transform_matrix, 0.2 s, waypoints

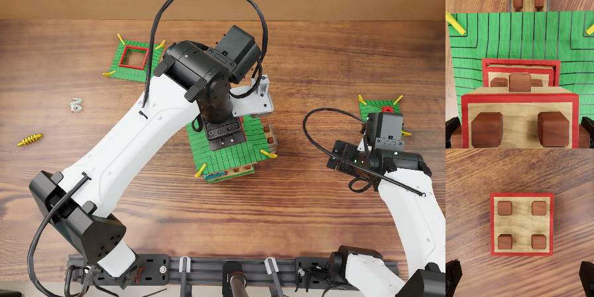R 251 -295 82, 34 -13 -93, -35 -94 1, 85. L 284 20 236, 18 -15 -97, -95 -28 -13, 86. Camera -7 14 837, 36 2 -93, 2 -100 -1
right matrix: 0.873 -0.353 0.338 0.251 -0.326 -0.936 -0.134 -0.295 0.364 0.007 -0.931 0.082; gripper: 0.085
left matrix: 0.250 -0.952 0.177 0.284 -0.950 -0.277 -0.146 0.020 0.188 -0.132 -0.973 0.236; gripper: 0.086

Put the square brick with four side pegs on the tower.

right matrix: 0.876 -0.340 0.343 0.251 -0.312 -0.941 -0.134 -0.295 0.368 0.010 -0.930 0.082; gripper: 0.086
left matrix: 0.233 -0.953 0.192 0.283 -0.951 -0.265 -0.161 0.011 0.204 -0.145 -0.968 0.242; gripper: 0.045
